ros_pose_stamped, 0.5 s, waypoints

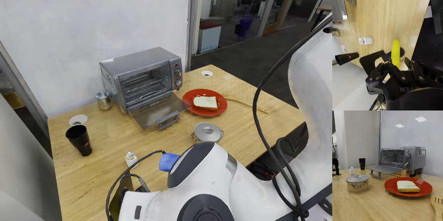R 456 306 90, 42 -16 -89, -84 30 -45, 49. Camera 324 431 615, 39 -65 -65, -86 -51 0
pose: {position: {x: 0.4563, y: 0.3061, z: 0.0904}, orientation: {x: -0.560, y: 0.796, z: -0.192, w: 0.127}}
gripper: {position: 0.0495}

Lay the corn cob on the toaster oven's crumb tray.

pose: {position: {x: 0.4848, y: 0.3003, z: 0.0294}, orientation: {x: -0.564, y: 0.795, z: -0.182, w: 0.128}}
gripper: {position: 0.0579}
